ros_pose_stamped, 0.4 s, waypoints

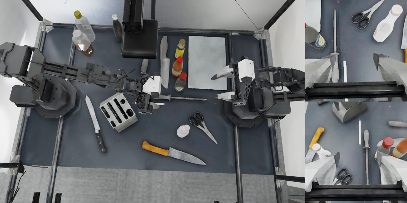R 1 -244 298, -1 81 -58, 100 1 0, 62. L -30 -43 209, -4 -70 -71, -100 5 1, 61. Camera -267 -27 1037, 26 1 -96, 5 -100 0
right_pose: {position: {x: 0.0005, y: -0.2442, z: 0.2978}, orientation: {x: -0.627, y: -0.630, z: -0.322, w: 0.326}}
right_gripper: {position: 0.0622}
left_pose: {position: {x: -0.0305, y: -0.0428, z: 0.2094}, orientation: {x: 0.639, y: -0.669, z: 0.257, w: 0.278}}
left_gripper: {position: 0.0612}

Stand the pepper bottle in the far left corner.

left_pose: {position: {x: -0.1193, y: -0.1116, z: 0.1996}, orientation: {x: 0.585, y: -0.719, z: 0.238, w: 0.289}}
left_gripper: {position: 0.0622}
